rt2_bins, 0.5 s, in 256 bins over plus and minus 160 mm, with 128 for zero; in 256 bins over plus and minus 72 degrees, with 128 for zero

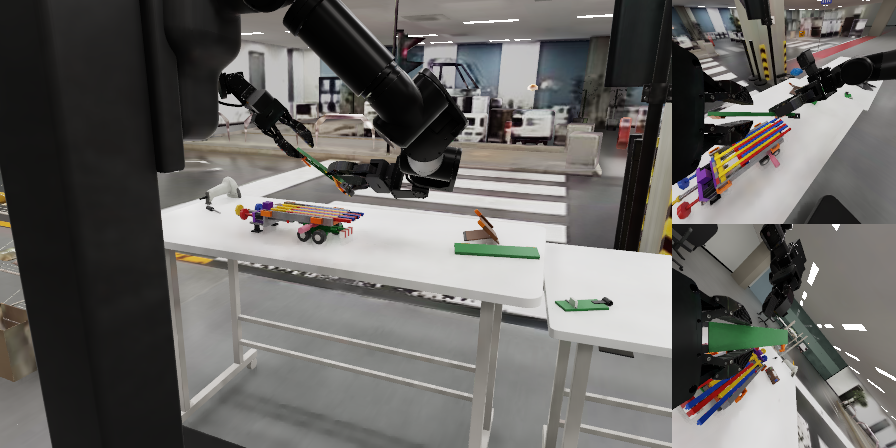R 438 -140 192, 13 99 -7, 77 -14 -62, 45. L 421 -56 259, 46 -55 -70, -47 51 -72, 30. Camera -728 -628 412, 89 37 -27, 39 -92 0

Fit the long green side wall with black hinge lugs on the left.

0 127 129 129 128 128 128 255 131 125 123 128 128 128 179
